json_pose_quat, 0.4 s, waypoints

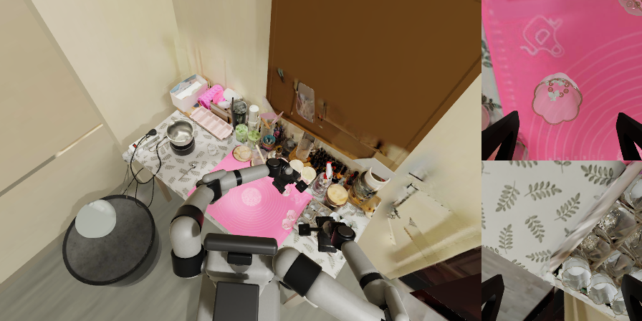R 159 -313 182, -1 1 -100, 100 1 -1, 90. L 425 -191 92, -13 -15 -98, -74 68 -1, 74. Camera -189 -3 1305, 52 3 -85, 7 -100 1
{"right": {"position": [0.159, -0.313, 0.182], "rotation": [0.008, -0.705, -0.709, -0.001], "gripper": 0.090}, "left": {"position": [0.425, -0.191, 0.092], "rotation": [0.090, 0.401, -0.911, 0.044], "gripper": 0.074}}

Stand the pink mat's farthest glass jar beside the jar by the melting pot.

{"right": {"position": [0.160, -0.313, 0.184], "rotation": [0.006, -0.705, -0.710, -0.003], "gripper": 0.089}, "left": {"position": [0.429, -0.201, 0.087], "rotation": [0.092, 0.402, -0.910, 0.040], "gripper": 0.075}}
